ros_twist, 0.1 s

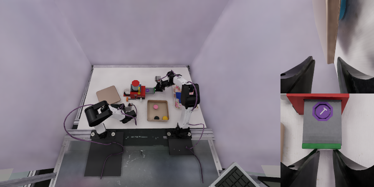R 395 -140 84, 4 84 -54, 100 -4 1, 21. L 225 243 68, 84 48 -25, -22 -11 -97, 40. Camera -164 14 945, 51 -1 -86, 0 -100 1

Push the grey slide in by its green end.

right_twist: {linear: {x: 0.000, y: 0.048, z: -0.003}, angular: {x: 0.00, y: 0.02, z: -0.02}}
right_gripper: {position: 0.021}
left_twist: {linear: {x: 0.000, y: 0.000, z: 0.000}, angular: {x: 0.00, y: 0.00, z: 0.00}}
left_gripper: {position: 0.038}
